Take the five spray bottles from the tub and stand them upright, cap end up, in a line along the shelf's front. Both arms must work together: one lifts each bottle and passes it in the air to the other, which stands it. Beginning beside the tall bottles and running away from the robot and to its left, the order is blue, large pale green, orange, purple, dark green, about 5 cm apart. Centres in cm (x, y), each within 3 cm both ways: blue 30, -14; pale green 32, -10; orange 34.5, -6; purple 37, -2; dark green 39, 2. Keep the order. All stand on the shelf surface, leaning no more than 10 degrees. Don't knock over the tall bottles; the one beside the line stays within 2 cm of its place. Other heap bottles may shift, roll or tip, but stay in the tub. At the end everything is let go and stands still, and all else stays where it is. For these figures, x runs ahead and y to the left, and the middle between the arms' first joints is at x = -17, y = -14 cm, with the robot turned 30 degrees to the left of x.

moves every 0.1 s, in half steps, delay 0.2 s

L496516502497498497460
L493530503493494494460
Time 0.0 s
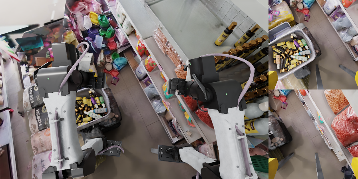C567 R556631309504588547600499493094 L455630318505588547600499491094

L487552506491490491460
L481566511492488486475
L487552506493490488487
L490552507494492487500
L490558511496492486500
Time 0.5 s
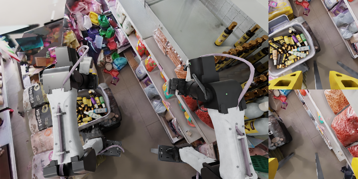C567 R556631309504588547600499493094 L452640318506591540600495496031

L484574509494490485500
L484576509494490485500
L484578509494490485500
L484580509494490485500
L492552506495494489500
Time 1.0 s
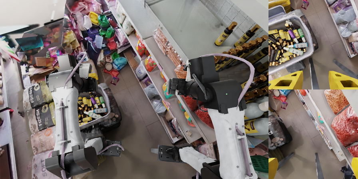C567 R556631309504588547600499493094 L448655320509593536599490503030

L492552508494494487500
L488558512497492488500
L483576512494490485500
L492554506494492487500
L490552507495492489500
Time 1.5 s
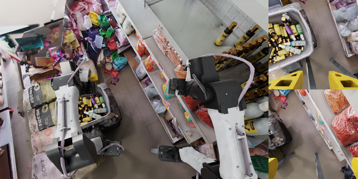C567 R556631309504588547600499493094 L445669321512594532598485509030

L488558512497492488500
L483576510492490486500
L491556504493492488500
L490552507495492489500
L486558513497492488500
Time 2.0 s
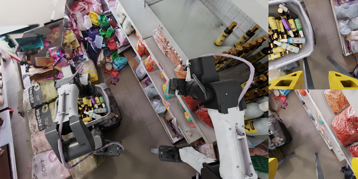C567 R556631309504588547600499493094 L442684322516595526597480515030

L483578510494490485500
L493556503494492487500
L492552506495492489500
L488558512497490488500
L483578510494488487500
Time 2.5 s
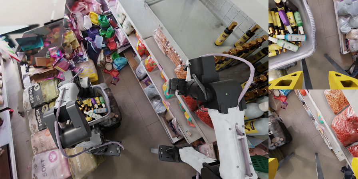C567 R556631309504588547600499493094 L439697323519596522595476520030

L490556502494490487500
L491554504494492487500
L486558513497490488500
L482576514494490487500
L486550513498492490500
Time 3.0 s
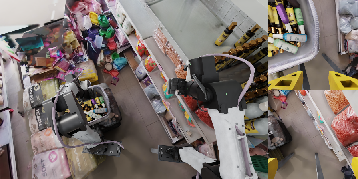C567 R556631309504588547600499493094 L436710324523596518593473526030

L483546521499490492500
L476550530500490491500
L473568532500488489500
L477544528503490492500
L476542530503490492500
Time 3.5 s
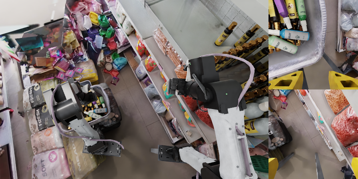C567 R556631309504588547600499493094 L433725323528595512589470533030

L471548537503490492500
L469562538500488491500
L477544528501490493500
L478534529502490495500
L478528534504490494500
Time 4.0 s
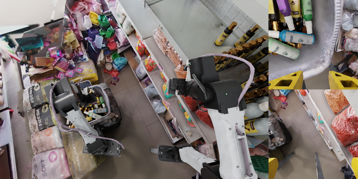C567 R556631309504588547600499493094 L430738324533594508586467540030

L477532532503490492500
L481528526501490493500
L483520525502492495500
L485514524504492494500
L486514522504492494500
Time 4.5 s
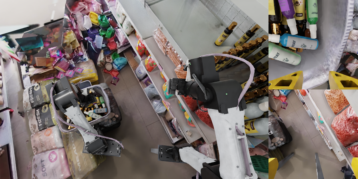C567 R556631309504588547600499493094 L428746326535593506583466544030

L487514519502492495500
L487514521502492495500
L487514521502492495500
L487510521502494495500
L488504518503494497500
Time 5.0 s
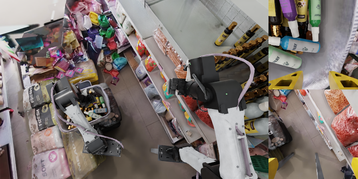C567 R556631309504588547600499493094 L427749326537593506581465547030

L491500519505494498500
L491498519505496498500
L491498519505496498500
L491498519505496498500
L493498514505496498500
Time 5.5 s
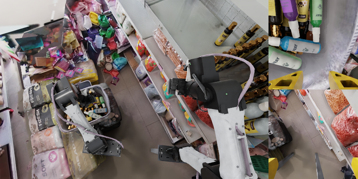C567 R556631309504588547600499493094 L427750327538593505580465548030

L497500508
hold
hold
hold
hold
